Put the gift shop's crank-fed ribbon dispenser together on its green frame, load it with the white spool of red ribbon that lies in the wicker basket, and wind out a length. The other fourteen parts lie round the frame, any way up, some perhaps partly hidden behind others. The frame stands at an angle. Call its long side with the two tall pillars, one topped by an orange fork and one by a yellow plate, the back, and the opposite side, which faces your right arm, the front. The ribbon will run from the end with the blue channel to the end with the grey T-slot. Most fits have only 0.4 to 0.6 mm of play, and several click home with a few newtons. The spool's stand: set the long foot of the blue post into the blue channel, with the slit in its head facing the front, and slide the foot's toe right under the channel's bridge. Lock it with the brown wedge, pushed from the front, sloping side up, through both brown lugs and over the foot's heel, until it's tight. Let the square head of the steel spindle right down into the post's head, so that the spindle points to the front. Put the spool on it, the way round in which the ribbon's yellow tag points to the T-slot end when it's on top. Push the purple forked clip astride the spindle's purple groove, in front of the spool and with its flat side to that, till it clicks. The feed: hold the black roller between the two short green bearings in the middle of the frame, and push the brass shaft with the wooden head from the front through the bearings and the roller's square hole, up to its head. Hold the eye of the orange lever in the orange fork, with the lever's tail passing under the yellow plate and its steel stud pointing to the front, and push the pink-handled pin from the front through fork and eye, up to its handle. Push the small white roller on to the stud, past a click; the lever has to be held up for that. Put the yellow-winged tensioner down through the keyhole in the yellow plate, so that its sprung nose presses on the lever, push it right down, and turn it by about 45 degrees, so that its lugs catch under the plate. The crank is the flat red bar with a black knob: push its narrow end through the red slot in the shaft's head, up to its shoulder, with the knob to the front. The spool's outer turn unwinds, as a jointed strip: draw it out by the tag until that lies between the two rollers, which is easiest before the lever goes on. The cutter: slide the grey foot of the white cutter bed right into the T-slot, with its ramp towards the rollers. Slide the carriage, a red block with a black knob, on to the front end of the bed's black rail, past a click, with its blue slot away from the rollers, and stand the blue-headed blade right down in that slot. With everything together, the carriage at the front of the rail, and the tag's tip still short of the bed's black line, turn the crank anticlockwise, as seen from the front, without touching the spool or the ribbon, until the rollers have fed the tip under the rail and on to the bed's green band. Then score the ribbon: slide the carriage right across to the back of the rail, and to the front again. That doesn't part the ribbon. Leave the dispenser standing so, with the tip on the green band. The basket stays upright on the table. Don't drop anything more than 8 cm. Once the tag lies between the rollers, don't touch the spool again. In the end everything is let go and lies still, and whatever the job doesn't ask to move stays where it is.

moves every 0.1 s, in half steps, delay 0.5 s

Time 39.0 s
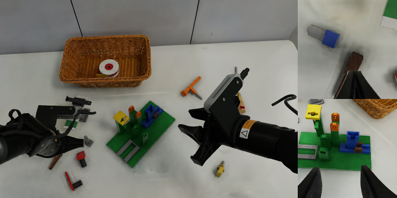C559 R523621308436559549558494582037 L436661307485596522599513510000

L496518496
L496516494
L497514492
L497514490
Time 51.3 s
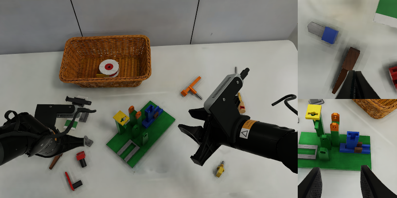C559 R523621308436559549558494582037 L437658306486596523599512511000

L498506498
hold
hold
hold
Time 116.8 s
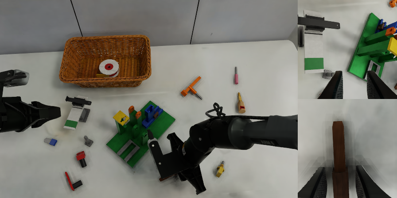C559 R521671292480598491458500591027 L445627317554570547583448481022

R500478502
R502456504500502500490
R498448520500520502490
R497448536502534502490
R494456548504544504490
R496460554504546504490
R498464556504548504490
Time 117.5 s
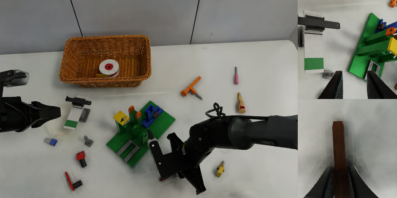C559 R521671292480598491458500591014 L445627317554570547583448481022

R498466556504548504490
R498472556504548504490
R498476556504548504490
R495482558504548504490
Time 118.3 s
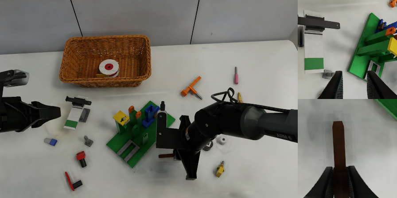C559 R522663302478597499500501600014 L445627317554570547583448481022

R495508566506550504490
R493506564506546506490
R493504560506540506490
R494502552508534505490
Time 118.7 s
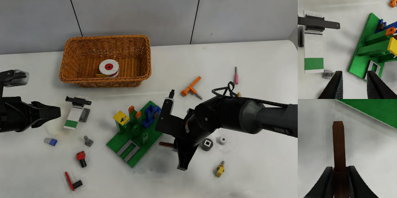C559 R522663308478597505526501596014 L445627317554570547583448481022

R493496540508522505490
R489492535506514504490
R483490533506508504490
R481490535506508504490
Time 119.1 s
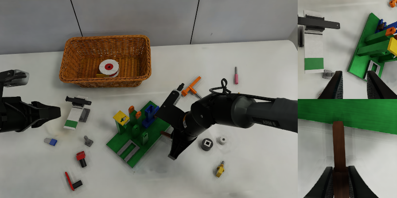C559 R522666315480597510551501586014 L445627317554570547583448481022

R483490533506508502490
R483490531506508502490
R486490527506506502490
R488490521504504502490
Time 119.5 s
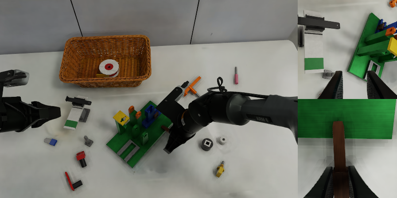C559 R522668319481597513560501580014 L445627317554570547583448481022

R493490517
R493490515
R495490514
R495488514
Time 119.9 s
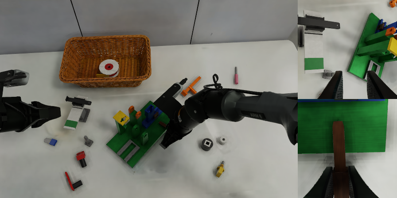C559 R520668322481597515563501577014 L445627317554570547583448481022

R495490512
R498494506
hold
hold
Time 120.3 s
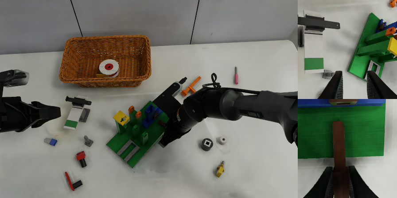C559 R519668323481597515564501577014 L445627317554570547583448481022

hold
R500498504502500500490
R500498506504500502490
R500498506
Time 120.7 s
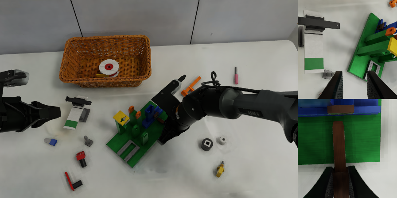C559 R518667324480597516564500577014 L445627317554570547583448481022

R500498506
R500498506
R500496506
R500496506
R500498506
R500498504
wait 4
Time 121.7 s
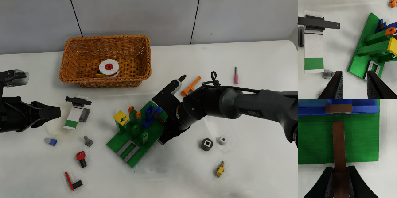C559 R519667325480597517564500577014 L445627317554570547583448481022

hold
hold
hold
R498498500
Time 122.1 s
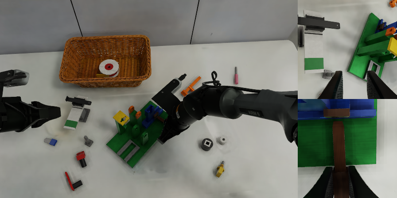C559 R518667325479596518564499577014 L445627317554570547583448481022

R498496500
R498496500
R496498500
hold
R496498500
R494498502
R492498501
R492498503
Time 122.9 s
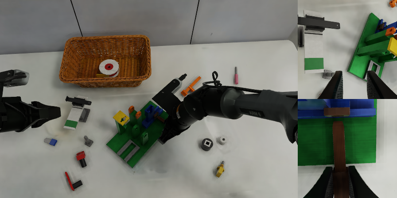C559 R519666325479596518564499577014 L445627317554570547583448481022

R492500503
R490502503
R490504503
R492504503
R492504503
R492504505
R492504505
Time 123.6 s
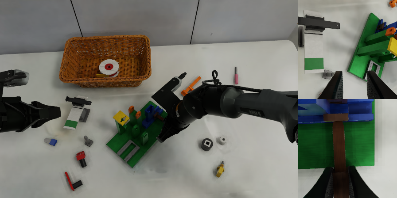C559 R518666326479596519565499576014 L445627317554570547583448481022

R492504505
R494502506
hold
hold
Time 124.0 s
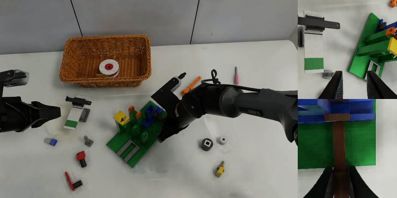C559 R518666326479596518565500576014 L445627317554570547583448481022

hold
hold
R496500504
R489500507
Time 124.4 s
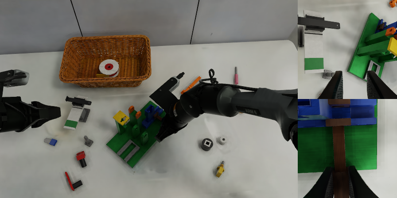C559 R517666326479596518565500576014 L445627317554570547583448481022

R489500507
R489498507
R489498507
R492498505
R492498505
R489496507
R491496507
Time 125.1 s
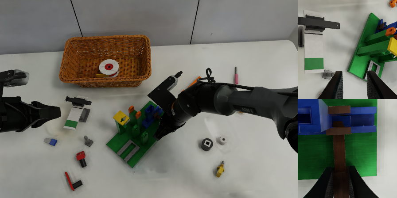C559 R515666328479596518565499576014 L445627317554570547583448481022

R491496507
R489496509
R489496507
R489494507
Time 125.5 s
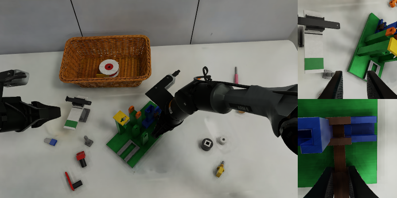C559 R514667329479596518565499576014 L445627317554570547583448481022

R487496511500500502490
R487496511
R493496507
R500496506
